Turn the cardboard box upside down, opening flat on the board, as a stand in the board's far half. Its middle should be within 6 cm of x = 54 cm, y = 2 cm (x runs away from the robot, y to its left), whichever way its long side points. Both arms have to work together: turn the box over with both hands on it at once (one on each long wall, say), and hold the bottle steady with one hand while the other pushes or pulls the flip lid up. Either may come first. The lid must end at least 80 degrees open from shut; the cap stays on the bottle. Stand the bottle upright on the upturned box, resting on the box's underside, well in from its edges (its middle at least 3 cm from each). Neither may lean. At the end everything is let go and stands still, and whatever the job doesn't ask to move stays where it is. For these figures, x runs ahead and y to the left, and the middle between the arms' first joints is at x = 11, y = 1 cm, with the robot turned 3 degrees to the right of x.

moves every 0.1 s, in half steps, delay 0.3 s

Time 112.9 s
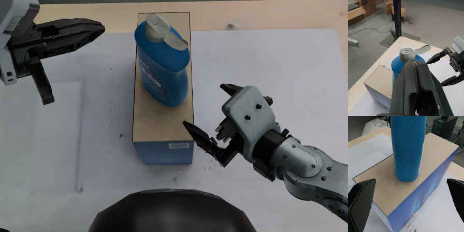C570 R510638303435538566571499571077e575622247 L479597310585530543545500411000e425604257

R494478504508500506500
R494478504508500506500
R494476504508500506500
R494476506508500506500
R494476506508498506500
R494476506508498506500
R494476506508500506500
R496476506508500504500
R494476506508500504500
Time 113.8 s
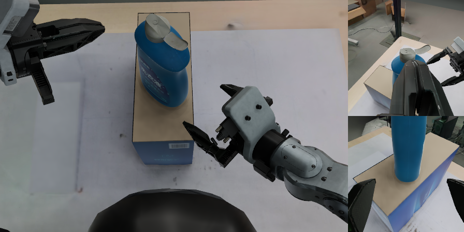C570 R510638303435538565571500571077e575622247 L479597310585530543545500411000e425604257

R494476506508500506500
R494476506508500506500
R494476504508500506500
R492476504508500506500
R492476504508500506500
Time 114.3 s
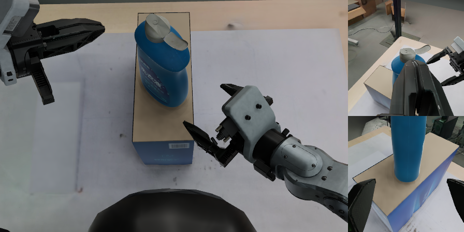C570 R510638303435538565571499571077e575622247 L479597310585530543545500411000e425604257

R492476504508498506500
R492478504508498506500
